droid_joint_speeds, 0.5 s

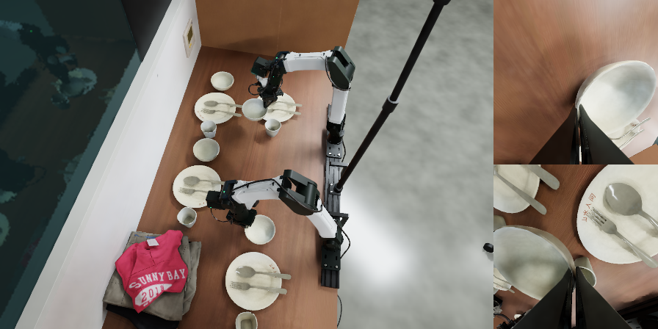R joints -16 97 75 -60 -8 41, 331 -316 127, 18 10 -98, -81 -55 -20, 7. L joints -5 120 86 -69 -3 99, 331 230 43, -23 5 -97, -94 23 24, 6. Camera 255 695 1252, 8 -52 -85, -99 -16 0

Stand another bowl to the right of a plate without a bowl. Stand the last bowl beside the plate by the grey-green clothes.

[-0.76, 0.17, 0.00, 0.33, 0.10, 0.87, 1.00, 0.00, 0.02, 0.02, -0.02, 0.01, 0.00, 1.00]
